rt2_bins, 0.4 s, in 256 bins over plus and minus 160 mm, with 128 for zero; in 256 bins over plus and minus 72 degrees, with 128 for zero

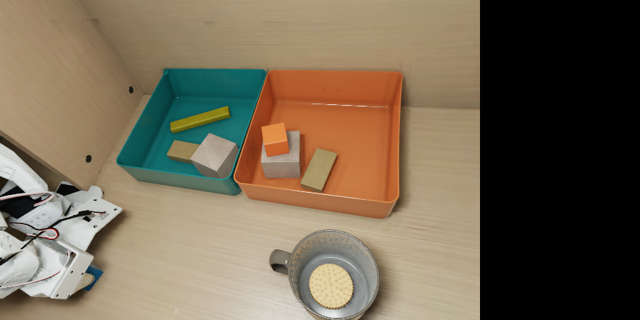R 72 -75 29, -13 11 -99, 97 -22 -15, 30. Camera 403 -91 402, -34 47 -82, 93 26 -24

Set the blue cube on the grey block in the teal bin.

0 142 121 140 124 124 134 255
